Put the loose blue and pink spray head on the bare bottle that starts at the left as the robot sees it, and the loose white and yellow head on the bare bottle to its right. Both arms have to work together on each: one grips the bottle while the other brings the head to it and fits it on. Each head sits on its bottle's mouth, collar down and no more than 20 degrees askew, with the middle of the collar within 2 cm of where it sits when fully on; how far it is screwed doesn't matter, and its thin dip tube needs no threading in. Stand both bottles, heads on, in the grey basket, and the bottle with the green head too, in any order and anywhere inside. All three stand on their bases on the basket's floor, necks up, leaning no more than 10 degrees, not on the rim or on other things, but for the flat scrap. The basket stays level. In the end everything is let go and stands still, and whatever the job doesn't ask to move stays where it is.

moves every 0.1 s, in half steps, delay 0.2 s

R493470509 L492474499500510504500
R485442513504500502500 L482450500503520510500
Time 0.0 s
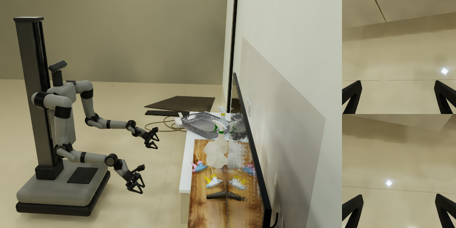C520 R459757637572567484495481402089e344701656 L475751776576565508492521403090e357699776

R480412520506502499500 L474426502505530512500
R472408521506502501500 L468418503507534513500
R466408521506502501500 L466412503507536515500
R467406517504502502500e487510515 L466414501508536517500
R470402521506502501500e500508520 L470408503507536515500
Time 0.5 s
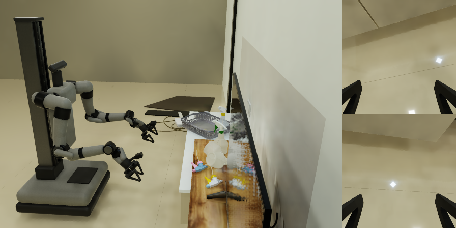C520 R457737644573567487495486401089e340702656 L470736775570571494470522407090e354695789

R474402526508502501500 L470406505507536513500
R477398530508502499500 L469404509507536513500
R476396526508502499500 L468406507507536515500
R480386526508502497500 L468406507507534515500
R480390526506502497500 L470404507509534513500
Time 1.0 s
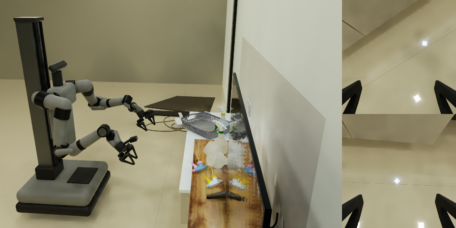C520 R448713650571570489493490401089e341702659 L462714773554580476438519423090e356677808

R482394524505498490500 L468404507509536513500
R487432509504500496500 L480436504505522508500
R492466501501504508500 L494466505502506502500
R485458511504500504500 L484454499503514508500
R485456517505500506500 L484464499503514508500
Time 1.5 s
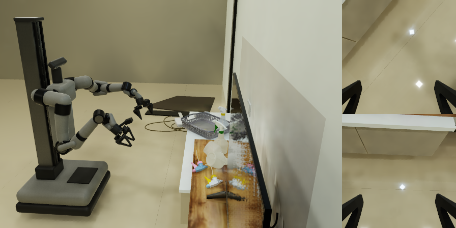C520 R445690655575566491493495400089e345696660 L456695774540586468420515442090e357652818

R486430519506498495500 L482430506505520508500
R489452515504500502500 L489448507505514506500
R491468509503502508500 L493470507504506504500e500428502
R491450517504498504500 L486452501503514508500
R485454513505500508500 L486456501503514508500
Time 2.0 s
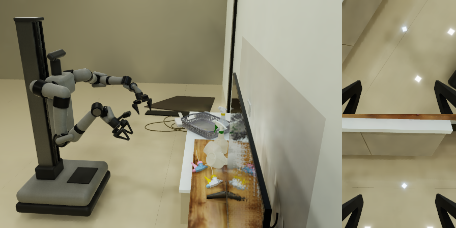C520 R442681657574567492492497400089e342685662 L452687774531589465413512453090e356636820

R483446514503492508500 L486422505505522508500
R483446514503478506500 L476412504505530512500
R486458503499486508500 L478436504505520510500
R491474489495488508500 L491438509506514503500
R496484496499480506500 L480446502503518510500
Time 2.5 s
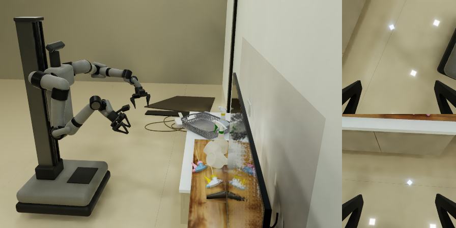C520 R439672661572569500500501400089e340674660 L447675773517591462405505470090e357619820

R497492488497478506500 L478448502503520510500
R497496490496484504500 L488454503505514506500
R497494492498476504500 L492478503502508504500
R495492490499466506500 L498492502
R496488480495462507500
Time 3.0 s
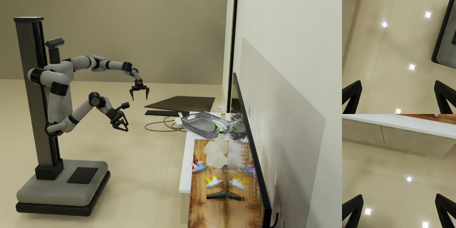C520 R438669660568573510515499401089e339664647 L444664773507592463402500482090e357608821

R496488482493462507500 L498500504
R494490480493464507500 L498500504
R494488480495462507500 L498498504
R494488480495462507500e491374418
R492488479493462509500e494372434
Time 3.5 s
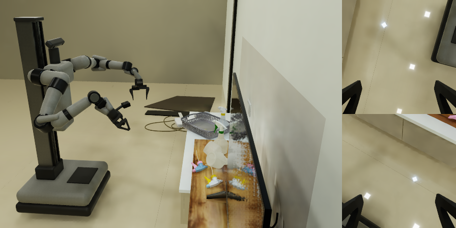C520 R437667659558576530547499412089e336645624 L444663773507593463401500483090e357607821

R490490481493462509500
R492492481495462508500
R495496484496478504500
R497496488496494502500
hold
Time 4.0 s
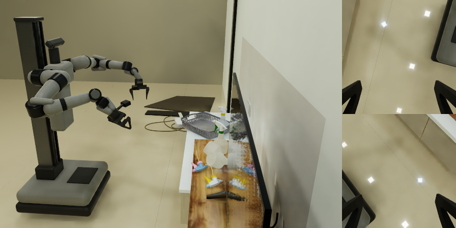C520 R436665656541580544572500431089e335622611 L444663773506593463401500483090e357607821

hold
B505499500
B510498501
B514497500
B518496500
B519496500
B519495500
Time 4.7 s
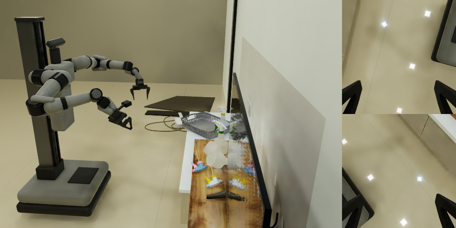C520 R437665654540581543573500432089e337619610 L446663773507593463401500483090e359607821

B519495500
B519495500
B519495499
B519496499
B519496500
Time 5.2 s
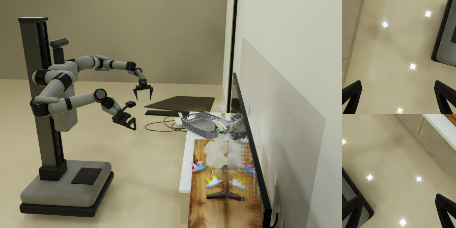C520 R443665652540581543573500432089e343619608 L452663771507593463401500483090e365607819

B519496500
B519495500
B519495500
B519495500
B519495499
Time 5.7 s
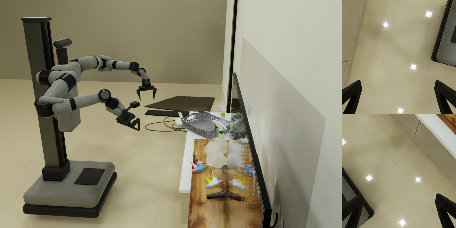C520 R449665651540581543573500432089e349619606 L458663770507593463401500483090e371607817

B518495499
B518495500
B518495500
B519496500
B519496500
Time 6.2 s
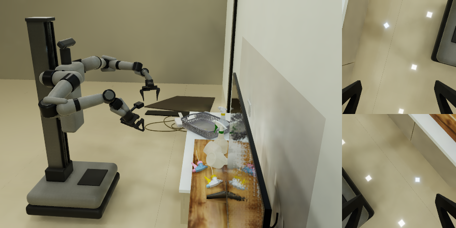C520 R455665649540581543573500432089e354619604 L463663767507593463401500483090e376607815

B519496499
B519495499
B519495500
B519495500
B519495500
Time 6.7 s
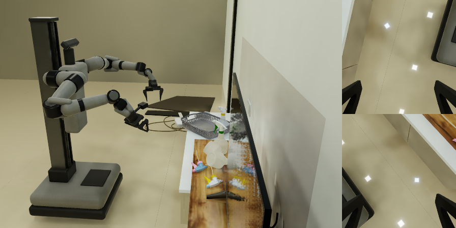C520 R461665647540581543573500432089e360619603 L469663766507593463401500483090e382607813

B519495500
B519495499
B519496500
B519496500
B519496500
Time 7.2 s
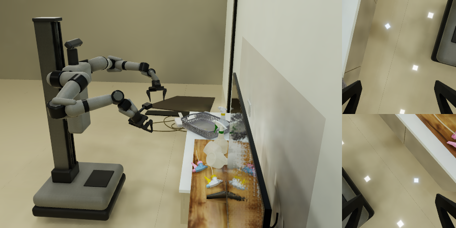C520 R466665645540581543573500432089e366619601 L475663763507593463401500483090e388607811

B519495499
B519495499
B518495500
B518495500
B518495500
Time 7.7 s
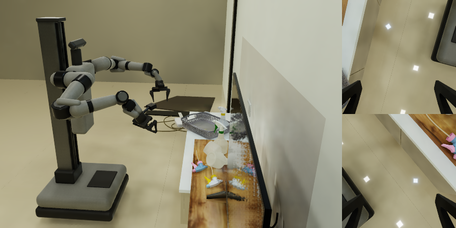C520 R472665643540581543573500431089e372619599 L481663762506593463401500483090e394607810

B519495499
B519496499
B519496500
B519496500
B519495500
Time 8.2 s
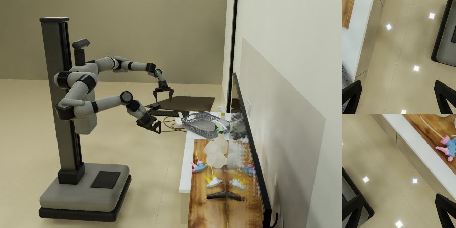C520 R478665641541581543573500431089e377619597 L487663760506593463401500483090e400607808

B519495500
B519495499
B519495499
B519495500
B519495500
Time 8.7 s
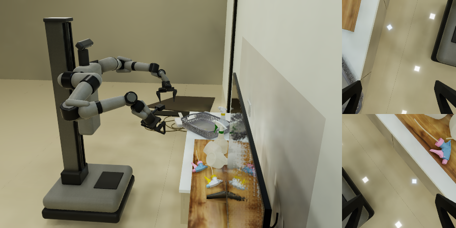C520 R484665639541581543573500431089e383619595 L493663758506593463401500483090e406607806

B519495500
B519496499
B519496499
B519496500
B518495500
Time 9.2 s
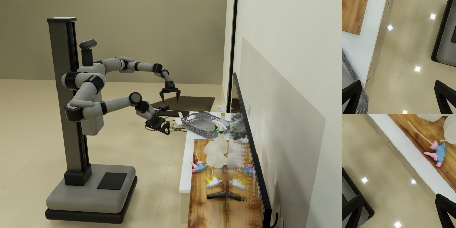C520 R489665637541581543573500431089e389619593 L498663756506593463401500484090e412607804

B518495500
B518495500
B519495500
B519495500
B519495499
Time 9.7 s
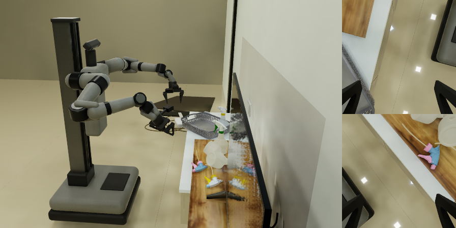C520 R495665635541581543573500431089e394619591 L504663754506593463401500484090e417607802

B519496499
B519496500
B519496500
B519495499
B519495500
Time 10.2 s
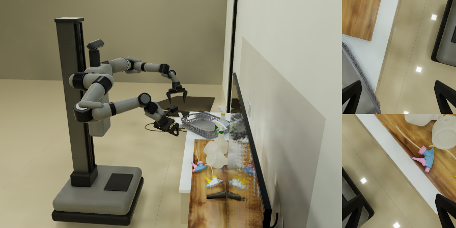C520 R501665633541581543573500431089e400619589 L510663752506593463401500484090e423607800

B519495500
B519495500
B519495499
B519495499
B519496500
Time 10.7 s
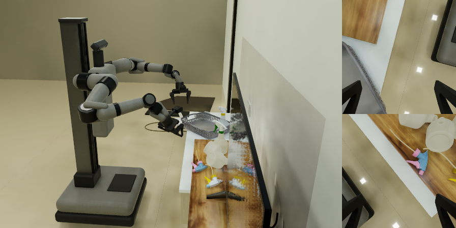C520 R506665631541581543573500431089e406619587 L516663750506593463401500484090e429607798

B519496500
B519496500
B519495500
B519495500
B518495499
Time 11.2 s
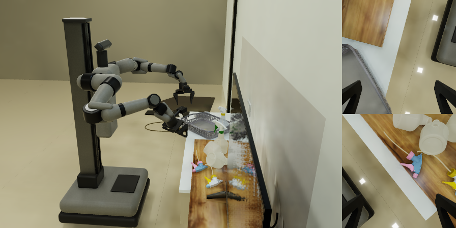C520 R512665629541581543572500431089e411619585 L522663748506593463401500484090e435607796

B518495499
B518495500
B519495500
B519495500
B519496500
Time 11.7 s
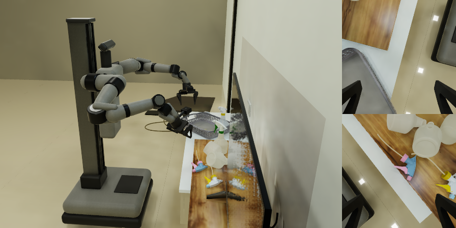C520 R518665627541581543572500431089e417619583 L527663746506593463401500484090e441607794

B519496499
B519496499
B519495500
B519495500
B519495500
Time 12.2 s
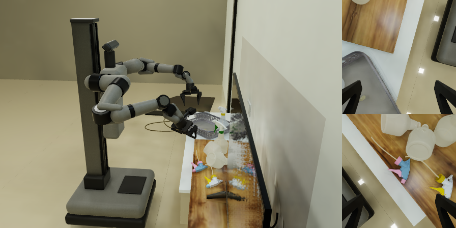C520 R524665625541581543572500431089e423619581 L533663744506593463401500484090e447607792

B519495500
B519495499
B519495499
B519496500
B519496500
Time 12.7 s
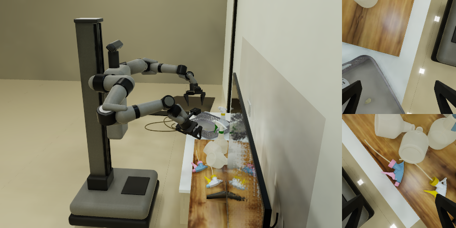C520 R529665623541581543572500431089e428619579 L539663741506593463401500484090e453607790

B519496500
B519495499
B519495499
B518495500
B518495500
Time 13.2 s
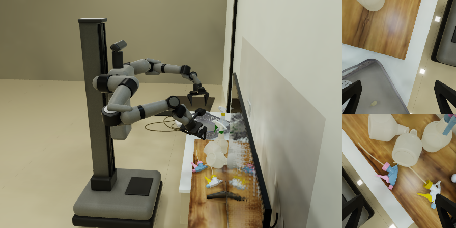C520 R535665621541581543572500431089e434619578 L545663740506593463401500484090e458607788

B518495500
B519495500
B519496499
B519496499
B519496500
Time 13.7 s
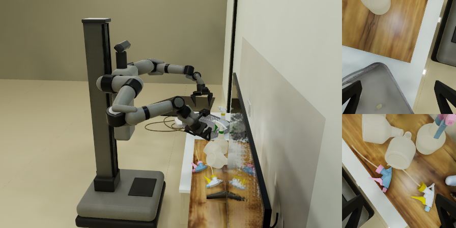C520 R541665619541581543572500431089e440619576 L551663737506593463401500484090e464607786

B519495500
B519495500
B514496500
B509497500
hold
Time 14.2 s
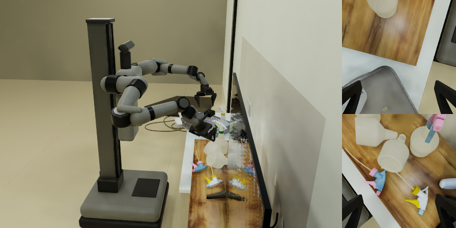C520 R546665617541581543572500431089e445619574 L556663735506593463401500484090e470607784

hold
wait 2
L507512485490500497500
L513524471480500496500
L520538456467498495500
L521542450463498494500
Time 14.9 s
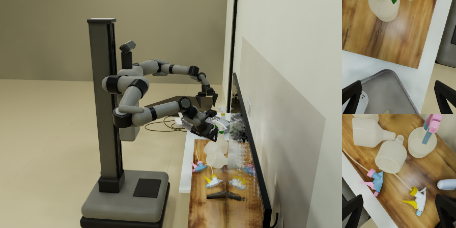C520 R548665616541581543572500431089e447619573 L558664733506591459401500485090e471609783

L523542447461498494500
L523544447461498494500
L525542445461498494500
L522542443459498494500
L522542443459498494495
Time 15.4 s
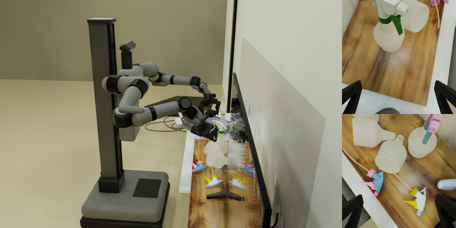C520 R548665616541581543572500431089e447619573 L563674722511574434401501485090e472626779

L522544443461498494495
L512526463476498496500
L511522467480498498489
L515522466478500496489
L516524464478500496494
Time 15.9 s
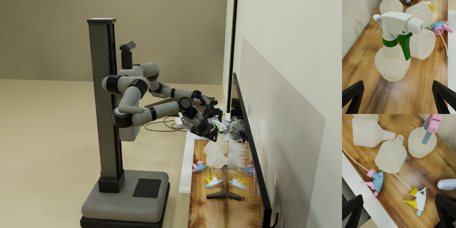C520 R548665616541581543572500431089e447619573 L568684710515551415401500483082e473642769

L505514473488502497500
L506510479490500497486
L506510481488500497486
L506514479488502499493
L504510481490502499500
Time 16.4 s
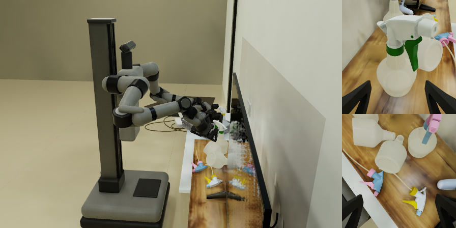C520 R548665616541581543572500431089e447619573 L571688705517538409402501482061e474648762

L505508485492500499500
L507504485494500497500
L505506485494502499500
L505504485494502499500
L505500489
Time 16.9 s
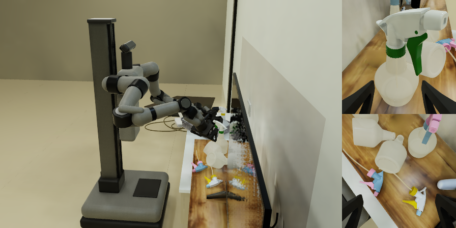C520 R548665616541581543572500431089e447619573 L572691702518530406402500481058e476652758

L501498494
hold
hold
L502496498
L502496498
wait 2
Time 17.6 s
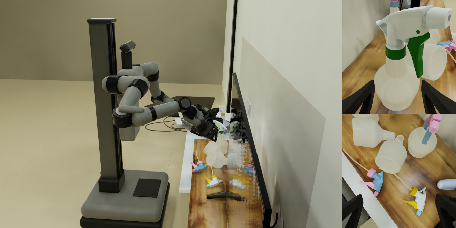C520 R548665616541581543572500431089e447619573 L573692701518528406402500482058e477652755

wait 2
R508498503496490498500 L506506477
R517500506490480499500 L512512457
R527496507486470497500 L514514436
R535488507485466493500 L515512434
R535486513485464493500 L515508446
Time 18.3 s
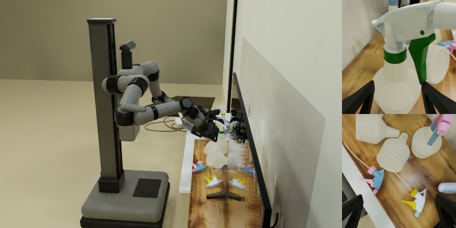C520 R549667617536583542579497439089e449617573 L573694695516529406401500483058e479653753

R533492513485464495500 L512506459
R532494517485464495500 L508502479
R534492517485464493500 L505498493
R532494519485464495500 L504498502500498500460
R532496517484464498500 L504498502500498500460
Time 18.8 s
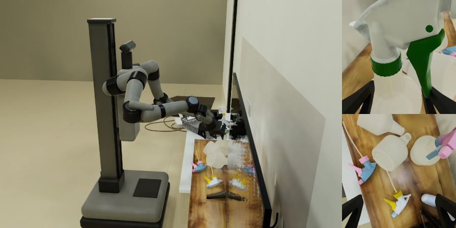C520 R556666619526588539594487468089e458614576 L575696685516528405401500483058e482654746

R532496517486464497500 L502500500500498500460
R532496519485462495500 L502500500500498500473
R530498517483462496500 L502500500500498500473
R528500521484462498500 L500500500500500500473
R528500519486464497500 L500470500
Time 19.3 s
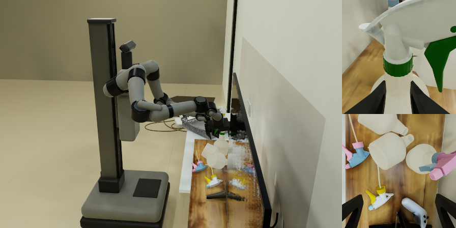C520 R563666621517593532598482501089e467615580 L576696686517528405402500483029e482654747

R526500519486464497500 L500440500
R516500517492478499500 L502448500
R510502515494482499500e521482512 L492460525500494498490
R507508513490476499500e521478514 L483458548500488502490
R511504511490476497500 L479460554500486502490
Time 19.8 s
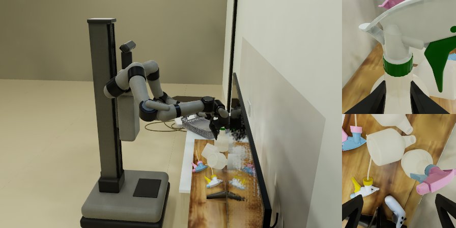C520 R568667624511596525594482529089e474616586 L576687685517527405401501483029e480653751

R512500515489478495500 L478480563502484500490
R504508516490476497500 L471492565500484500490
R499516514490476501500 L466506574500482504490
R499512510494484501500e515482510 L475508551500488504490
R499508514494484499500e513478509 L477502547500488502490
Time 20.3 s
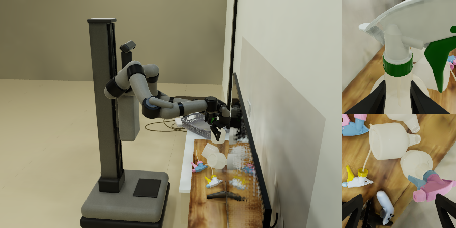C520 R570669625509598517586484548089e478613588 L571680698529527408404501471029e469652762

R501506512492480497500 L476494557500484500490
R501510512490476497500 L471492573502482500490
R497512514494484499500 L477506547502490504490
R493516515494484499500 L478506542500488502490
R491516513492478499500e507488507 L482494558498484500490
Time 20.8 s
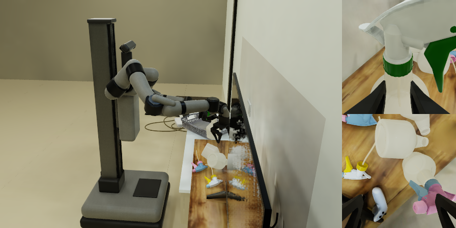C520 R569672627507599511577488563089e481611590 L565680713540527413409501458029e457652769

R488522517492474499500e509486509 L477494575500480500490
R495510515494484499500 L480502544500488502490
R495508513494484497500 L484502542500488502490
R487518513492480497500 L488494558498484500490
R480528516492476499500 L489490575500480500490
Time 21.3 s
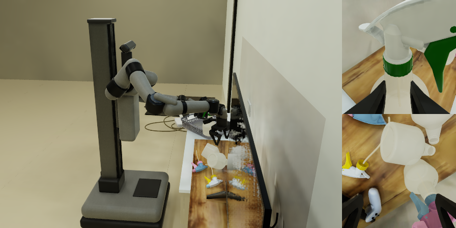C520 R567676629506600505566492575089e482610591 L561681726551527419415500447029e446651771

R485518516496482498500 L488500543500488502490
R485518514494484499500 L492500543500488502490
R480524516492478499500 L496494559500484500490
R474532517490474499500 L500488578500480500490
R483522512496484498500 L497496549498486502490
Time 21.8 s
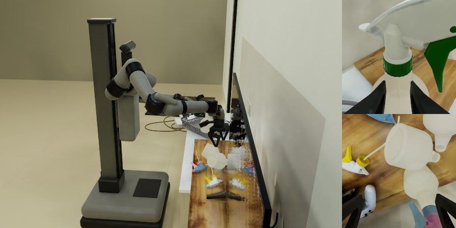C520 R564679630508600498553498585089e482610592 L559680740561528426423501436029e440652771

R483520514496484500500 L499502550498486502490
R481522512492480499500 L504496562498482500490
R476526517490476499500 L510490579498478498490
R484518518496482500500 L507494550498486500490
R487516513496484500500 L509494549498486500490
